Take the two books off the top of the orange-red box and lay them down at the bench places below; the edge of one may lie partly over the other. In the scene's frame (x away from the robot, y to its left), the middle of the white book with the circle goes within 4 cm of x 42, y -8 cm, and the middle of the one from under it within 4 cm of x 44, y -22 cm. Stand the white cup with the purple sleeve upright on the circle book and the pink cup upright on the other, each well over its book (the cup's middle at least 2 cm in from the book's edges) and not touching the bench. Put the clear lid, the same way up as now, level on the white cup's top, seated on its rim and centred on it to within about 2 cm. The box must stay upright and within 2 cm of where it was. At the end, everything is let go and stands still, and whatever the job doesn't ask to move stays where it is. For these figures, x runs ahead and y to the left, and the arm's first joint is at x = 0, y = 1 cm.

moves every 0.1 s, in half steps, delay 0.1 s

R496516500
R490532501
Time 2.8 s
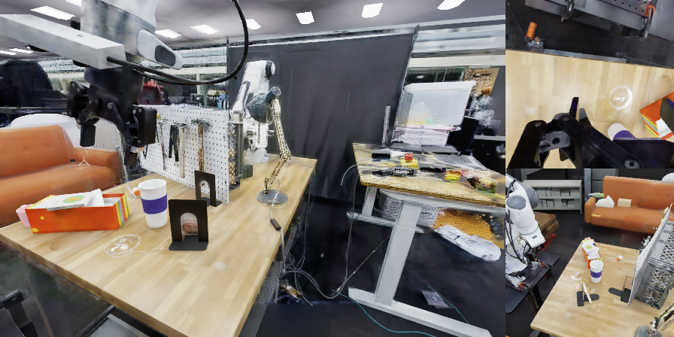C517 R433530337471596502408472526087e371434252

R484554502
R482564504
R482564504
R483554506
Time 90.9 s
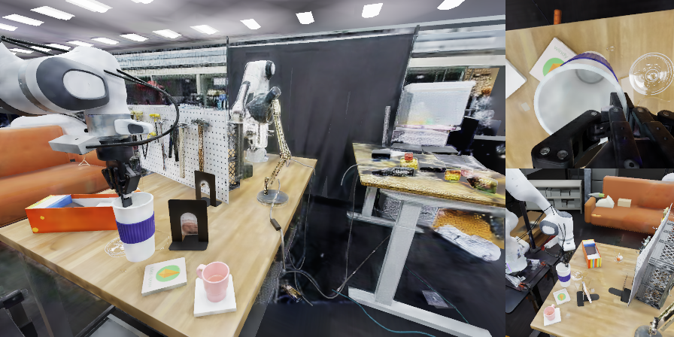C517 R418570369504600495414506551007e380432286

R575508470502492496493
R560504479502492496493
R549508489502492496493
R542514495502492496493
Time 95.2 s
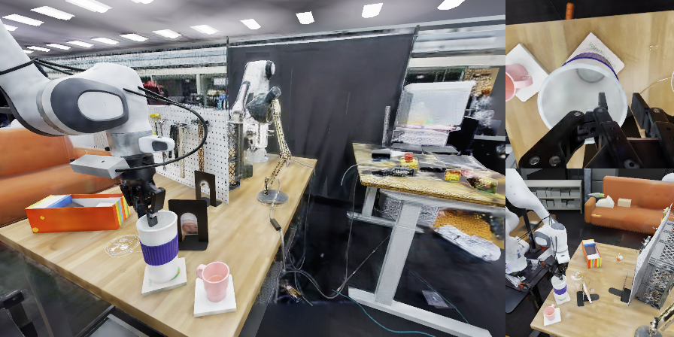C517 R433577362506600497413507548034e385433291

hold
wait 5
R500484502
R500468502
R489440509
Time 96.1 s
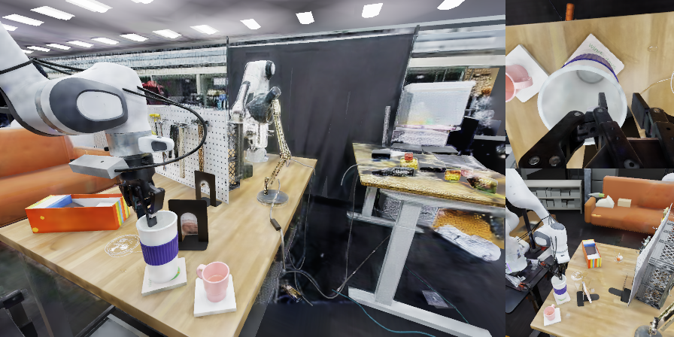C517 R433577361506600496412507548034e384433290

R480418516
R454402537502502502508
R429398554504500502508
R435422549502500502506
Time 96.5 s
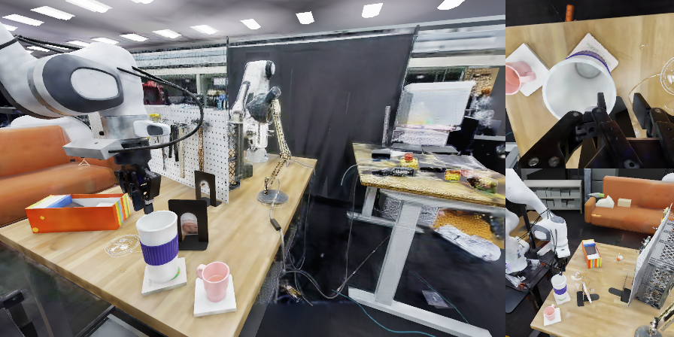C517 R430567363506600497412507548039e381432283

R448450538
R468478522
R483494514
R489500513
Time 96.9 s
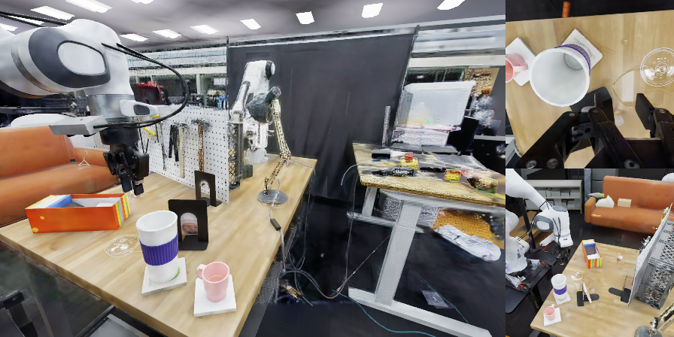C517 R424559367507600498412507547042e378431277

R489500513
R489500513
R489500513
R491502513
R495504511
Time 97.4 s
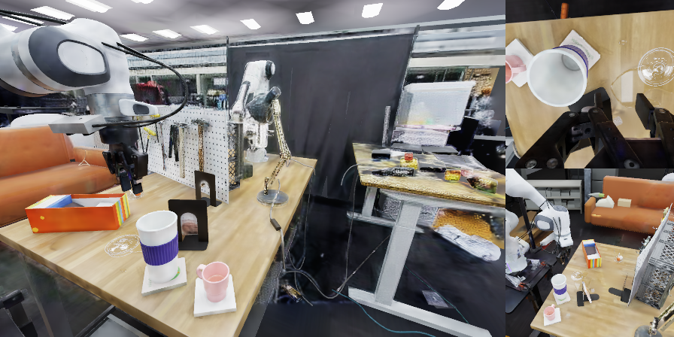C517 R423559368506600498412506548042e378431277

R501506506
R502506504
R502504502
hold
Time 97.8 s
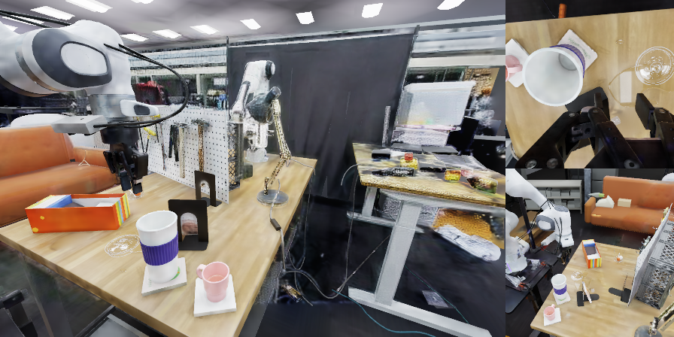C517 R422559369505600497412506548042e378431278

hold
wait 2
R493514509e501500512
R472554535502500502500e510506555
R439610567504500504500e520516614
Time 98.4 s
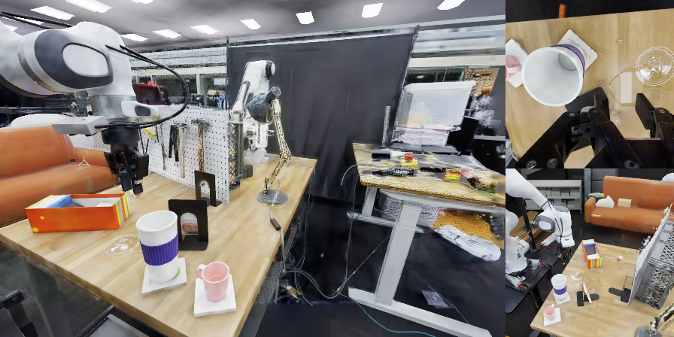C517 R422560370504600497412505548042e379432283

R405668589505500506500e529534672
R385708587503500506500e530556706
R387712569501502508500e528570704
R415670547501502506500e520566663
